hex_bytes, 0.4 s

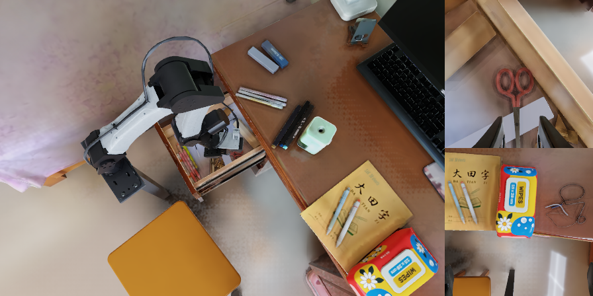R 320 455 -191, 41 86 31, 62 -1 -78, 98. L 22 960 260, 54 84 -7, -9 -2 -100, 26. Camera 786, 0 96 26, 100 0 0

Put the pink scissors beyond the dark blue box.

8008008008008008000007A67FC8927FC8027E2BC5
